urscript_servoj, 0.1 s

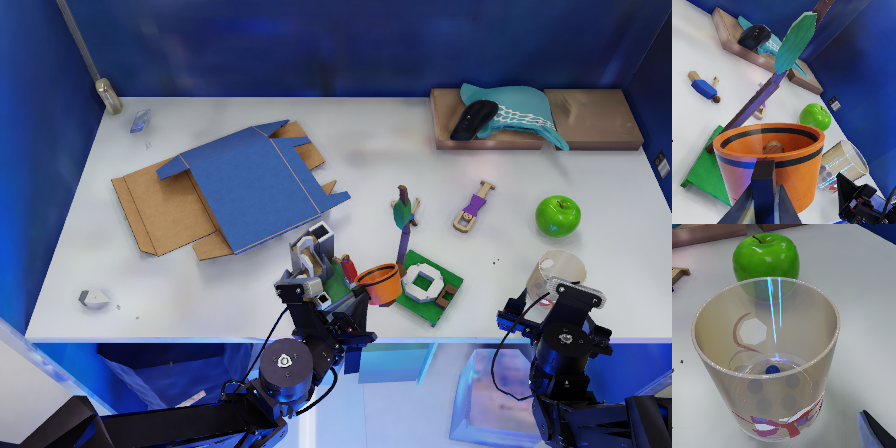R joints -1 90 16 54 20 8, 363 -375 68, 86 -38 -34, -40 -92 -1, 87. L joints -52 103 43 53 -14 -43, 343 -52 155, 79 -61 -12, -37 -62 69, 9. Camera -6 3 854, 57 -3 -82, -6 -100 0
servoj([-0.0218, 1.5641, 0.2866, 0.9435, 0.3435, 0.1480]) # right
rq_move(2) # right
servoj([-0.9071, 1.7931, 0.7572, 0.9325, -0.2391, -0.7542]) # left
rq_move(229) # left

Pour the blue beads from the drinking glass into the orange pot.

rq_move(0) # right
servoj([-0.9641, 1.9353, 0.8522, 1.0804, -0.3663, -0.5610]) # left
rq_move(255) # left
